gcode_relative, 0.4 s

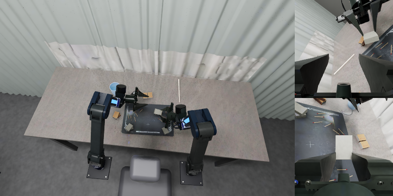R 350 -82 132, 47 66 -59, 87 -21 46, 31. L 406 19 194, 7 -98 -18, -60 10 -79, 57. Camera -100 -21 1161, 48 3 -88, 6 -100 0

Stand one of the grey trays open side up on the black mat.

T1 G91 G1 X24.9 Y12.3 Z15.5 A6.3 B-11.5 C8.4 S21.2
T2 G91 G1 X0.0 Y0.0 Z0.0 A0.0 B0.0 C0.0 S57.1
